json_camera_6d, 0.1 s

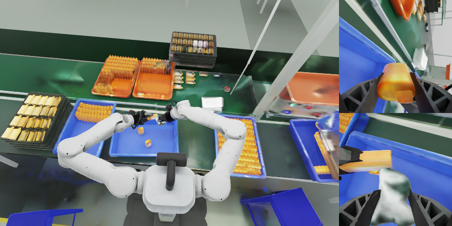R -65 54 1283, -61 29 74, 76 -7 65, 41. L -129 28 1277, 71 -11 69, 44 -69 -57, 40. Camera 1273, 2 -55 -83
{"right": {"position": [-0.065, 0.054, 1.283], "rotation": [-0.242, -0.953, 0.182, 0.758, -0.068, 0.649], "gripper": 0.041}, "left": {"position": [-0.129, 0.028, 1.277], "rotation": [-0.542, -0.712, 0.446, 0.442, -0.694, -0.568], "gripper": 0.040}}

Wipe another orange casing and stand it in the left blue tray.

{"right": {"position": [-0.087, 0.055, 1.263], "rotation": [-0.249, -0.953, 0.172, 0.743, -0.074, 0.665], "gripper": 0.000}, "left": {"position": [-0.125, 0.030, 1.275], "rotation": [-0.529, -0.717, 0.453, 0.444, -0.689, -0.573], "gripper": 0.000}}
